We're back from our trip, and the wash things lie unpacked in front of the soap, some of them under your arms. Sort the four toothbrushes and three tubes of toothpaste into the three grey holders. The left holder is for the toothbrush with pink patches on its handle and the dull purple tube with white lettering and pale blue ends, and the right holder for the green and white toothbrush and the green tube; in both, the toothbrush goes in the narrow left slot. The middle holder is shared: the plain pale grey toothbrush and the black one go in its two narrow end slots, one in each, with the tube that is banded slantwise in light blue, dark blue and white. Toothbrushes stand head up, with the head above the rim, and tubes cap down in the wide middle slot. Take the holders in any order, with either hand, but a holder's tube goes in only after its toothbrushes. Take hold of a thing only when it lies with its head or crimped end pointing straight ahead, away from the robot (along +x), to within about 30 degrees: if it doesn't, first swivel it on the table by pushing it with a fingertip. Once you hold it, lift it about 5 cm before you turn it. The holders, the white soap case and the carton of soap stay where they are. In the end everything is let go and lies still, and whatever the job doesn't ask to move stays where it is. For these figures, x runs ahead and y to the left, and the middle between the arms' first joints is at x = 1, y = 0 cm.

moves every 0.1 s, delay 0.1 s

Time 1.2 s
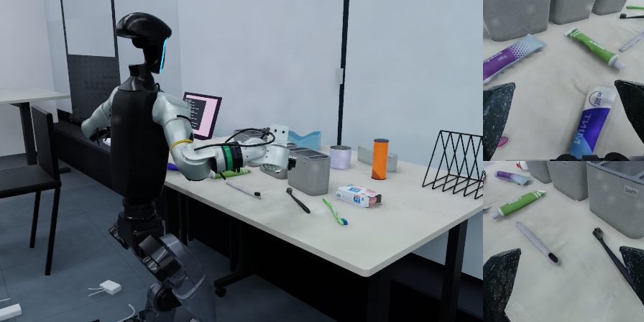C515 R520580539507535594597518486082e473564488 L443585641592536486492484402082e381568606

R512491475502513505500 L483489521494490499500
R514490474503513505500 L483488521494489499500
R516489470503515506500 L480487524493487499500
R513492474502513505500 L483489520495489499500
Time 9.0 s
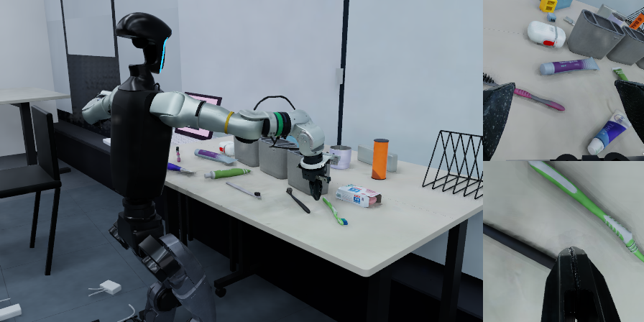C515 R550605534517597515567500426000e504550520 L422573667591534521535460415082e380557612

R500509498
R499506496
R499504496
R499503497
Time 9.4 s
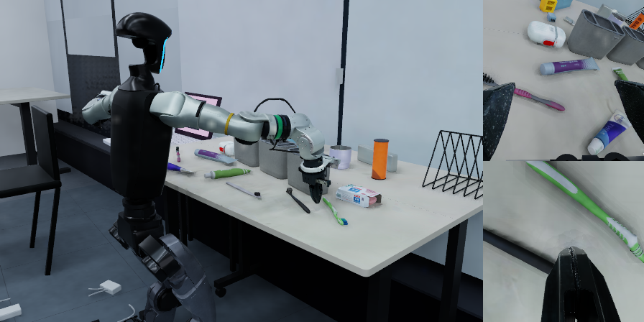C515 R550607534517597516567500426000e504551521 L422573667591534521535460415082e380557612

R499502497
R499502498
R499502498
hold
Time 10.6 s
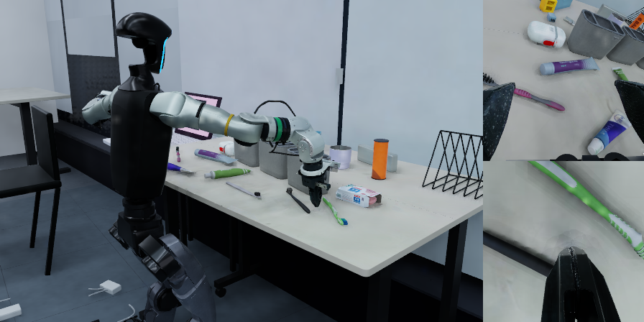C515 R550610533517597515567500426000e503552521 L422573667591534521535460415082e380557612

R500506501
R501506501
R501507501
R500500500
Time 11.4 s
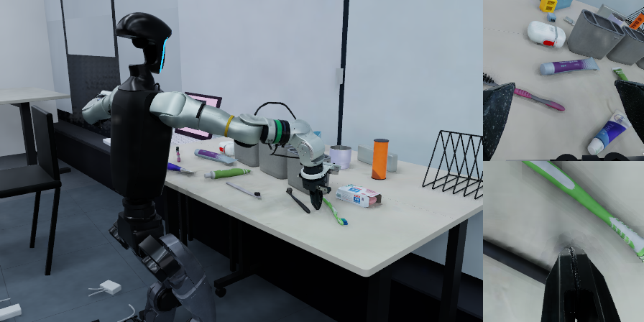C515 R550611533518597516567500425000e503553522 L422573667591534521535460415082e380557612

R498501501
R497501501499499501500
R487501499499497501500
R477501495500497501500
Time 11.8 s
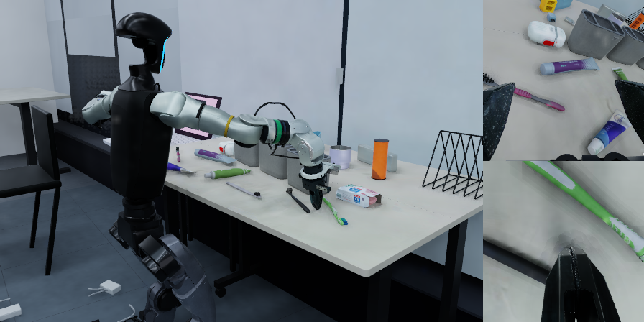C515 R550611532518597514568498426000e502554518 L422573667591534521534460415082e380557612

R467500499501494501500
R462501503502491502500
R460501507503489503500
R460500509503489503500
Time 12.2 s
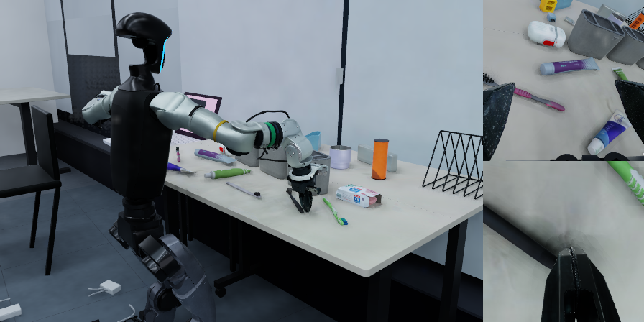C515 R540611529520597514574495433000e497555506 L422573667591534521534460415082e380557612

R460501510503490503500
R460501511503490503500
R460501513503490504500
R459501515502489504500
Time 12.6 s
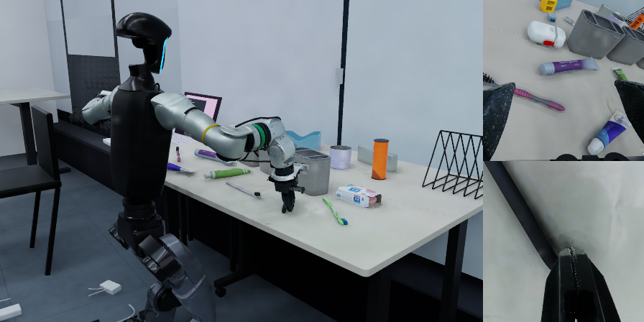C515 R530611530518597516580495441000e493556500 L422573667591534521534460415082e380557612

R460501516502490504500e492501491
R461501518502490504500e494501494
R461501521502490505500
R463501522502489504500
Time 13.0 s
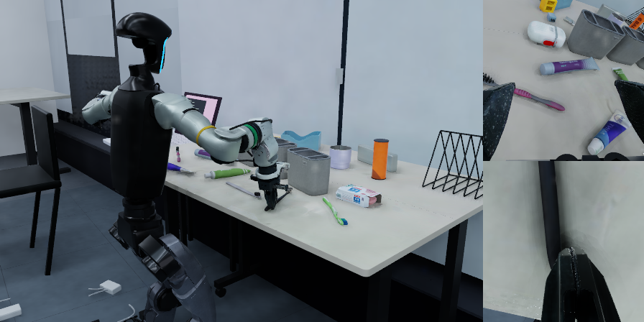C515 R517611536515597518587496452000e490558497 L422573667591534521534460415082e380557612

R467501519501490503500
R472501516501491503500e501504504
R480501509500495503500e502498501
R500500500500500500500
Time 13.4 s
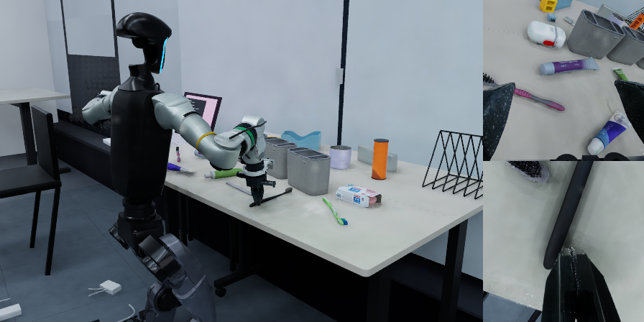C515 R511611541513597520591497459000e490561499 L422573667591534521534460415082e380557612

R500500500500500500500
R503500499
hold
hold
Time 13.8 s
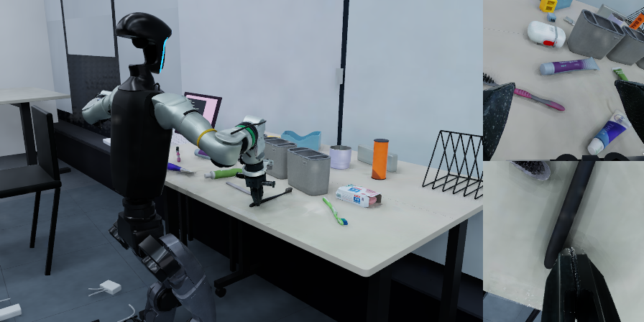C515 R510611541512597519591497460000e491559498 L422573667591534521534460415082e380557612

hold
R500484500500500500537
R500468500500500500537
R497455502501500501539
R495453501502500502521e506453495
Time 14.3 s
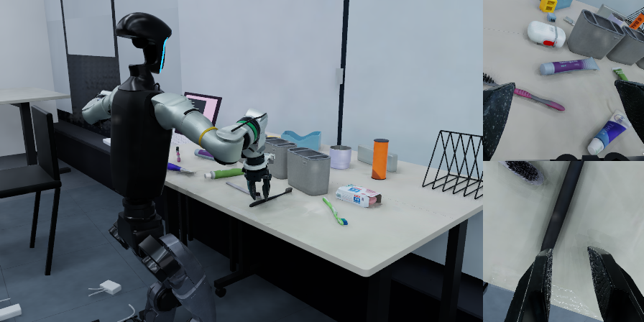C515 R512605540515597518591493459035e492556499 L422573667591534521534460415082e380557612

R492471502502500504509e502465495
R492489504502499504500
R492500505502499504500
R496499503
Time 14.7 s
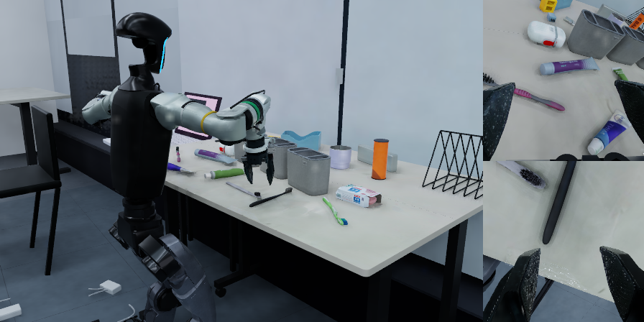C515 R512595540515597518591494459049e493546497 L422573667591534521534460415082e380557612

R497499502
R498498502
R499498501
hold
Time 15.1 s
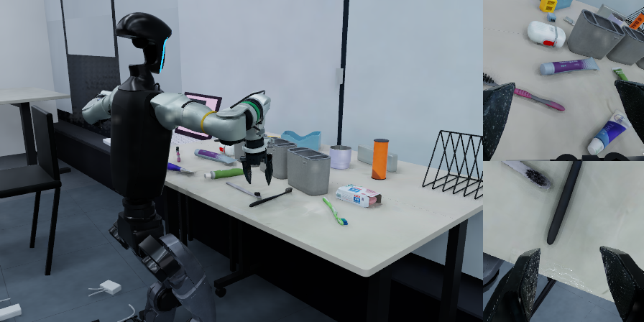C515 R511595540513597519591496459049e493546497 L422573667591534521534460415082e380557612

hold
hold
hold
hold
R506501506505501498488
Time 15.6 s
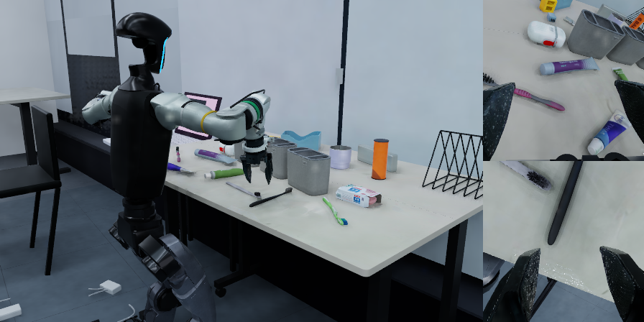C515 R511595540513597519591496459049e493547497 L422573667591534521534460415082e380557612

R512501512511503495488
R521500517516504491477
R527497521519505488482e490507491
R532496524520505487478e491507493
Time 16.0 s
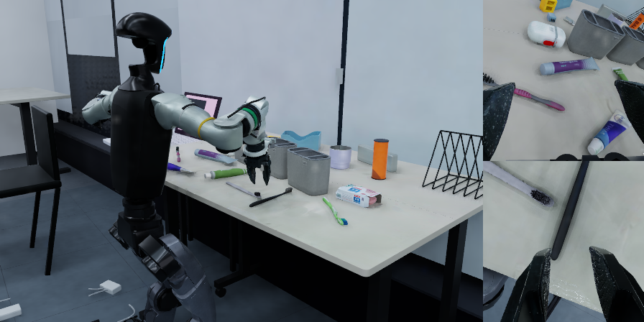C515 R514597545518592534589500455024e491551496 L422573667591534521534460415082e380557612

R533496526520505487485
R533497530520504488484
R536498528518505489491
R529500521512504491500
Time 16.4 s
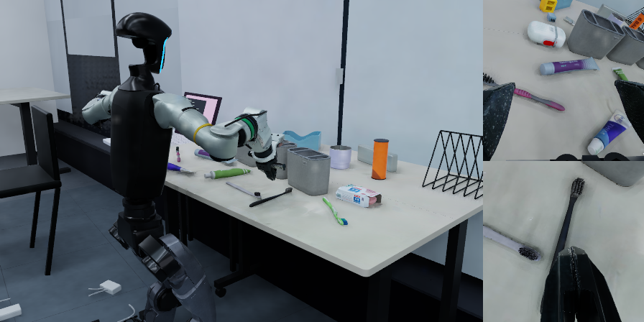C515 R524596555531579554586501449000e489556496 L422573667591534521534460415082e380557612

R528505520510503493500
R528510522509502493500
R524511519508502494500
R514521509503501496500
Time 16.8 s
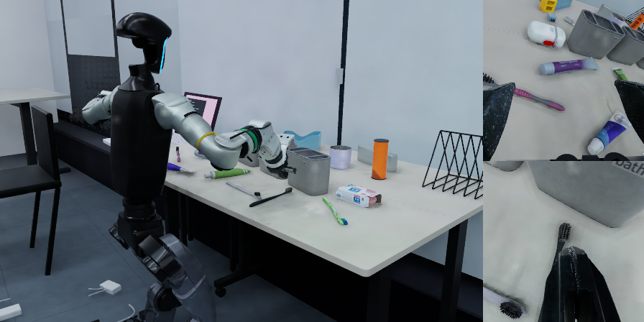C515 R533599563538569562584502446000e490563500 L422573667591534521534460415082e380557612

R506530502
R503531501
R502530500
R495517508
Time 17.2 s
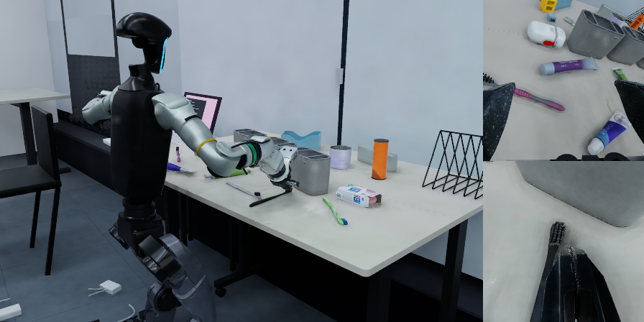C515 R534609563539568562584502445000e489567502 L422573667591534521534460415082e380557612

R487507515
R480502518
R477502519
R483502513
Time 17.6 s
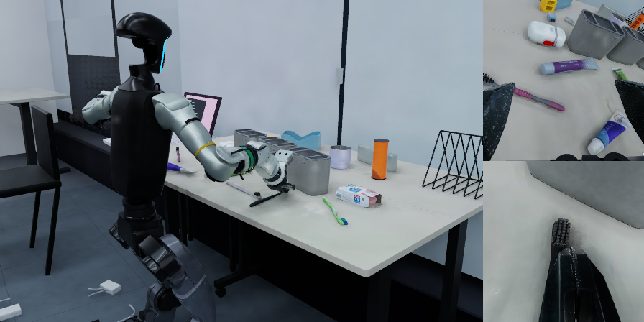C515 R531610567541567561583499445000e488570504 L422573667591534521534460415082e380557612

R489502507
R498491500
R504480497
R501469499493500505514
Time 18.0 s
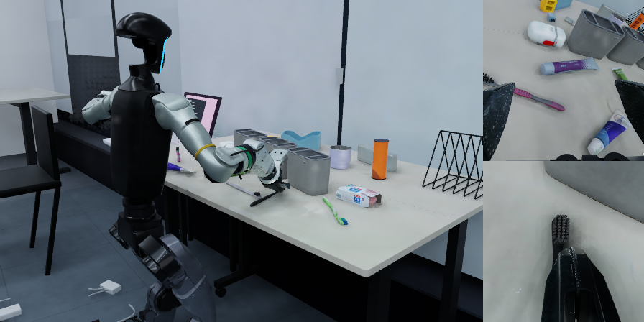C515 R530609567540569560584499445000e489569506 L422573667591534521534460415082e380557612

R497461504487500509506
R488475505482500513514
R485494499480501514511
R488505497486500510508
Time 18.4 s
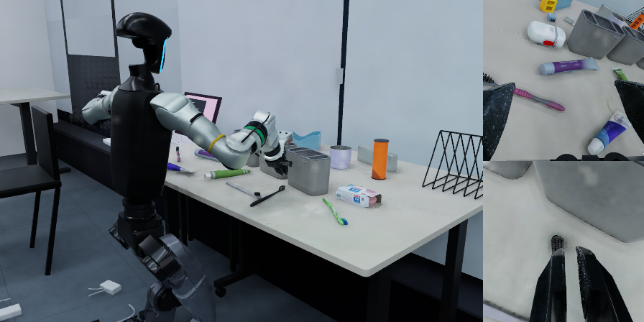C515 R529598570533582547582499443016e496564512 L422573667591534521534460415082e380557612

R491506498490499507519
R495507500492500505518e507489507
R494507503492500506510e508487509
R495506503494500504500
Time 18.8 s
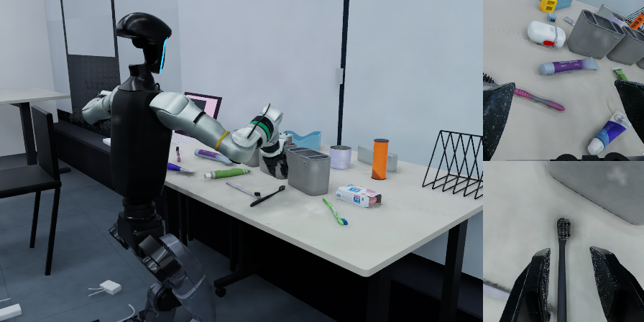C515 R528600569528589536582498443034e499562517 L422573667591534521534460415082e380557612

R495504503497499503500
R497500503
R499498504
R499497504
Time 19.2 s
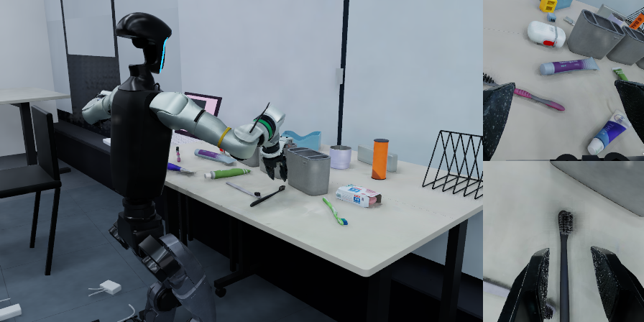C515 R527602568525591534582499442034e500561518 L422573667591534521534460415082e380557612

R500497504
R500498503
R499499502
hold
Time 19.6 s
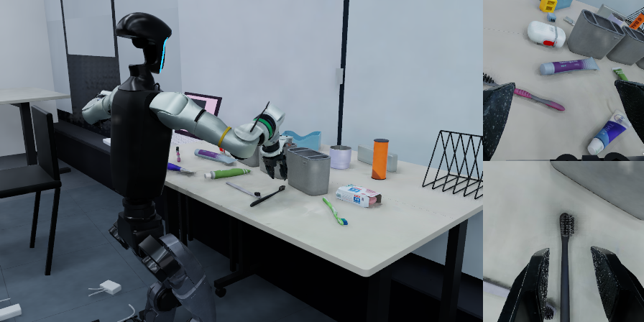C515 R527601569525591534582499443034e500561518 L422573667591534521534460415082e380557612

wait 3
R496513498
R492525495500502500500
R495529496
R500525499
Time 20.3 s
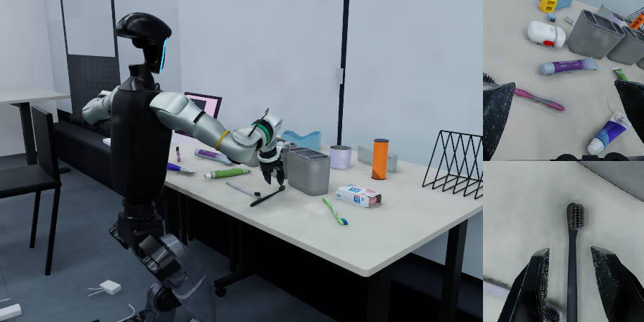C515 R523608568523591534582501443034e499564517 L422573667591534521534460415082e380557612

R503514500
R503507498e500498496
R502503498500500499466e501497496
R500503497499500500465
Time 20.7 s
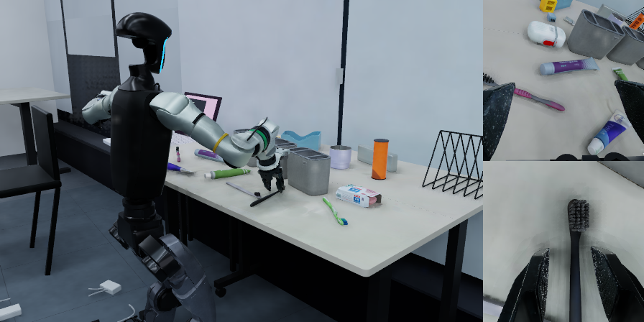C515 R525611568526590534581498442021e498565516 L422573667591534521534460415082e380557612

R497503499500499501479
R498503498499500500493
R498503498499500500493
R499503497499500500493
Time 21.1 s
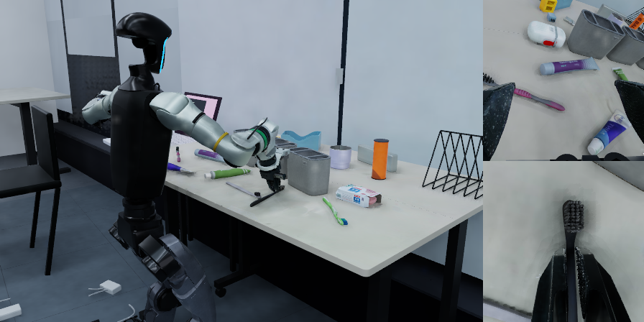C515 R525611569526590535582499442008e498564516 L422573667591534521534460415082e380557612

R499489498
R499474498
R499462500
R500456503
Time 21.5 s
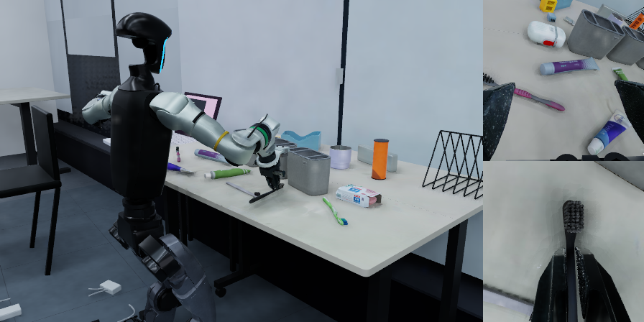C515 R525605568526591534582498443008e499563516 L422573667591534521534460415082e380557612

R499472501
R499487501e503489498
R500496501e502494498
R502496501
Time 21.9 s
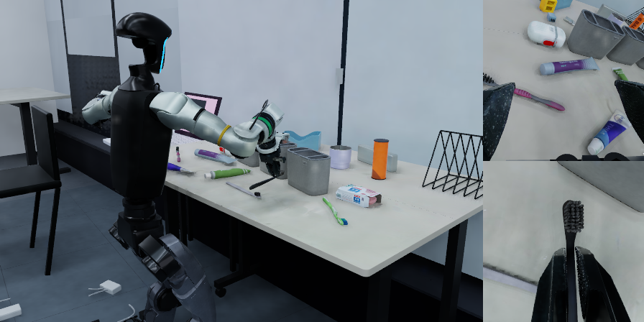C515 R525598567526591533582498442008e500559516 L422573667591534521534460415082e380557612

R500496503
R501496502
R501497502
R502497501
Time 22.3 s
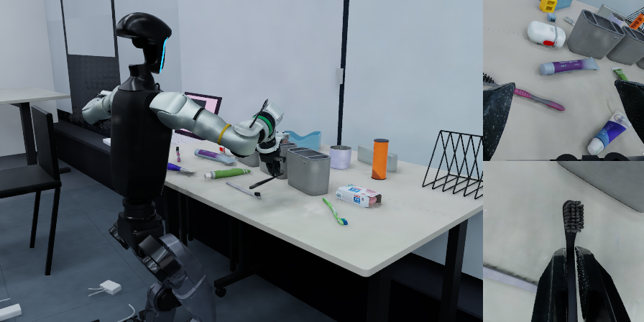C515 R524598568525591534582499443008e501558516 L422573667591534521534460415082e380557612

R501498501
hold
hold
hold
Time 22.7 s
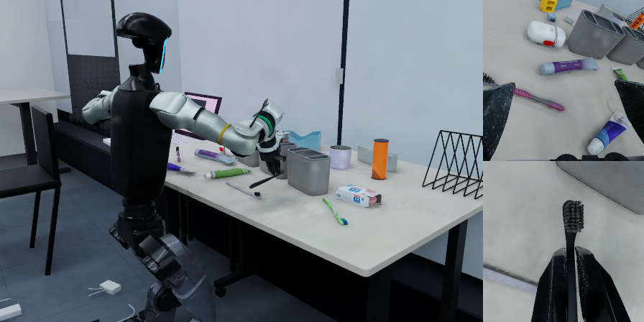C515 R524598568526590535582499443008e501558516 L422573667591534521534460415082e380557612

hold
R500494503504502496493
R501488506507503493493
R500482510512505489493
R500478512514506486493
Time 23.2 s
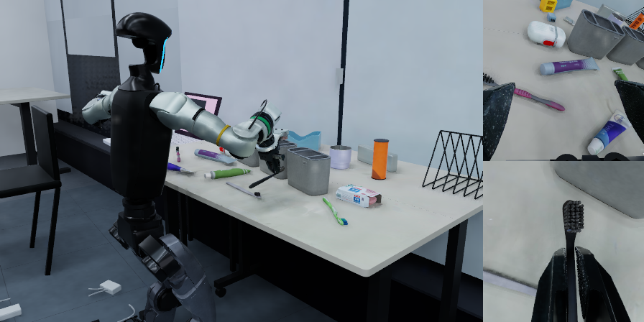C515 R525595570533586540580497440008e499560513 L422573667591534521534460415082e380557612

R500475514515506485493
R500473515516506484493
R501475514515506484493
R504475512515507483493
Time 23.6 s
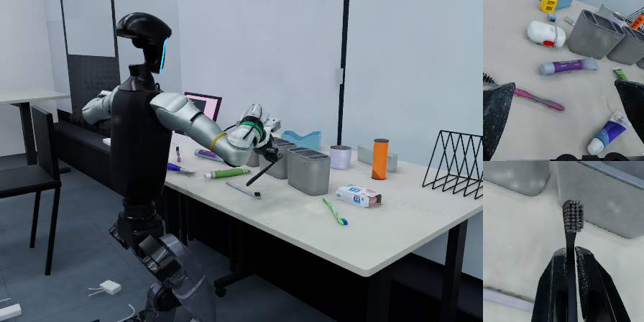C515 R523588574547572551576496435008e496564511 L422573667591534521534460415082e380557612

R505474512515507483493
R504475510515508483493
R504474510515508483493
R504475509514508483493
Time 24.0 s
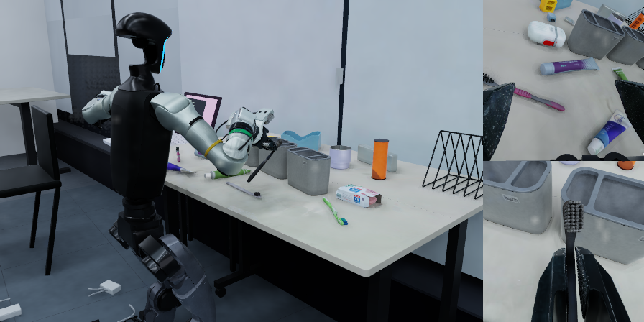C515 R524579579562552558570495429008e493569511 L422573667591534521534460415082e380557612

R503475509514508483493
R502477509514507483493
R501479508512507485493
R501481508511506486493
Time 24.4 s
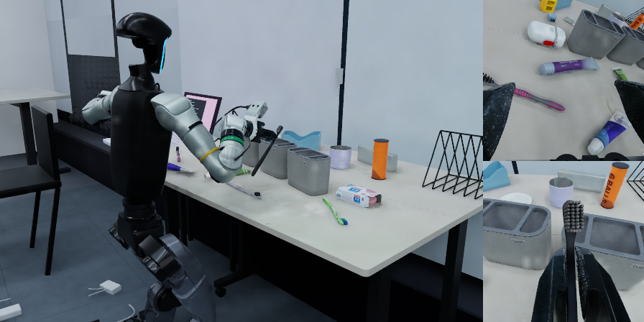C515 R525570583577526559562496421008e489575514 L422573667591534521534460415082e380557612

R499489505506503491493
R499496502503502495493
R499501500
R499502500
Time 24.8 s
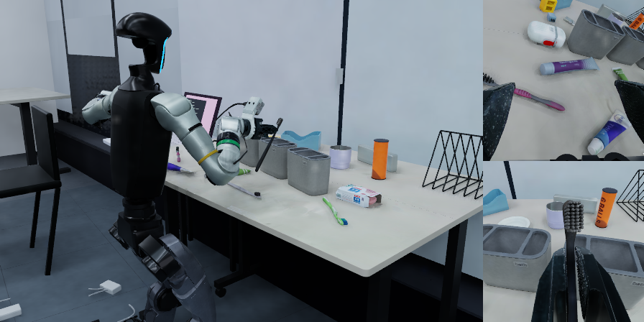C515 R525567584580516558559497419008e488577516 L422573667591534521534460415082e380557612

R499502500
R499502500
R498502500
hold
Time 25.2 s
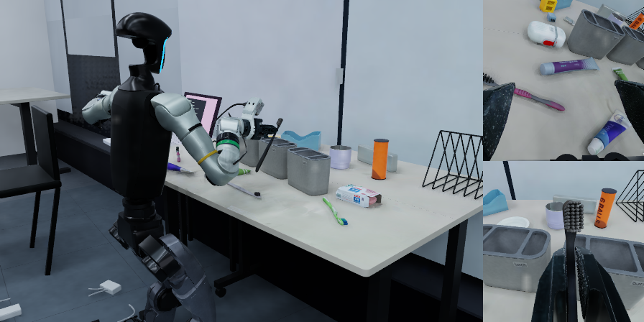C515 R525567584580516557559496419008e488577516 L422573667591534521534460415082e380557612

hold
hold
hold
R505484509504500495493
R510469519508501490493
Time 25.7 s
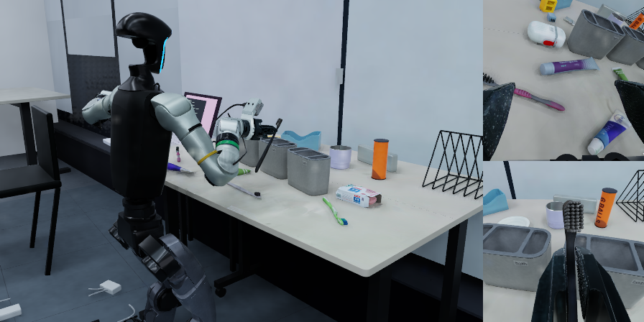C515 R525566585580514558559496419008e488577518 L422573667591534521534460415082e380557612

R514456527511502486493
R516454528512503485493
R518459529513503484493
R519466530513504484493
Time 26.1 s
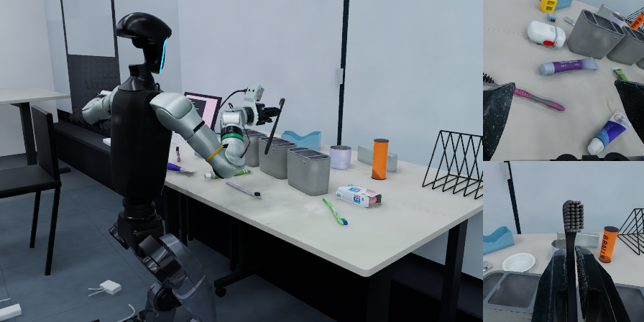C515 R530550595582491557557499418008e492575528 L422573667591534521534460415082e380557612

R518476529513504484493
R517482529512503484493
R515491524509502487493
R512496521506502490493
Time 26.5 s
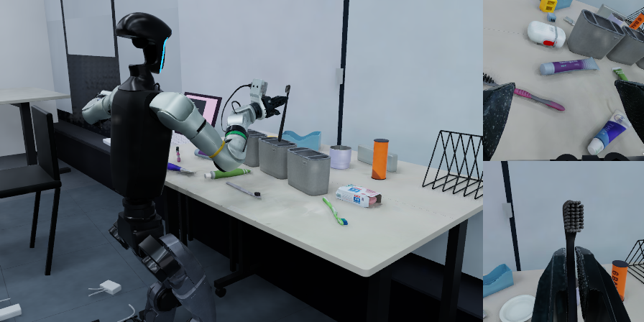C515 R536544606581470551554502416008e492575537 L422573667591534521534460415082e380557612

R507508513503501494493
R503518507502501496493
R500523502
R499526501
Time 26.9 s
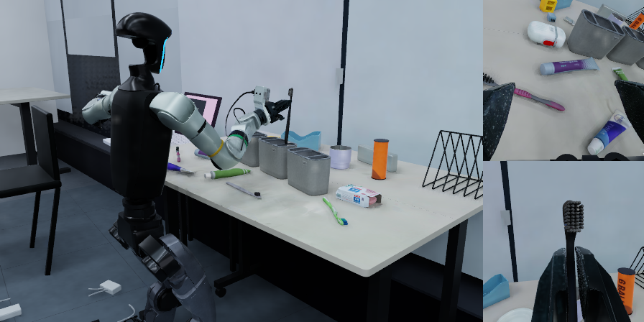C515 R538551609580465549553502415008e489575541 L422573667591534521534460415082e380557612

R498528501
R497530501
R496532501
R496533500
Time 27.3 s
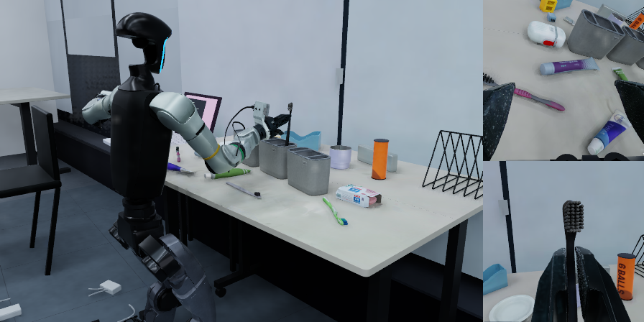C515 R538563608580465548552502415008e485578542 L422573667591534521534460415082e380557612

R496528500
R497523501
R497512502
R499503501
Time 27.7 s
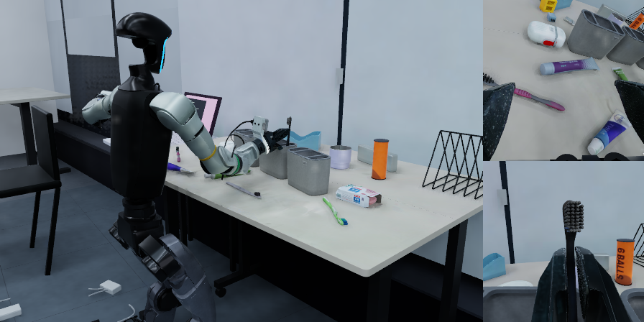C515 R537573607581465548551502414008e483579545 L422573667591534521534460415082e380557612

R498495503501498498533
R498495504501498499533
R498495504501498499524
R499495503500499499507
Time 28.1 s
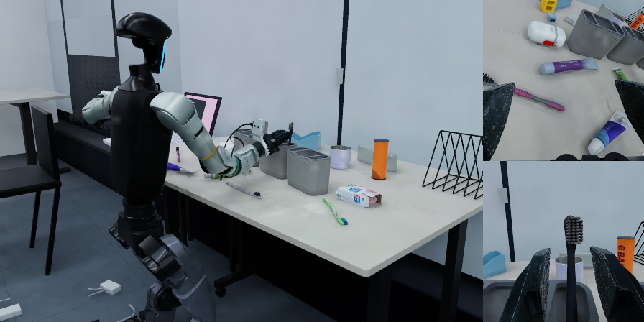C515 R537573607580464548553502415038e482579545 L422573667591534521534460415082e380557612

R499496503
R499497502
hold
hold
